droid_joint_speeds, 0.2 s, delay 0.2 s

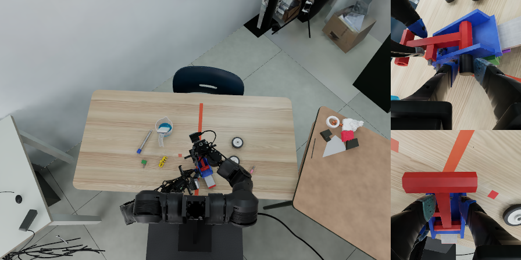R joints 36 8 -58 70 33 -25 -79, 282 -14 87, 10 2 -100, 41 -91 2, 28. L joints 2 -30 62 76 19 17 -9, 194 2 63, 62 -66 -42, -74 -33 -59, 18. Camera -41 -6 1324, 35 1 -94, 2 -100 -1

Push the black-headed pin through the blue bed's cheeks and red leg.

[0.05, 0.07, 0.04, 0.32, 0.05, -0.05, -0.31, 0.69, 0.00, 0.00, 0.00, 0.00, 0.00, 0.00, 0.00, 1.00]
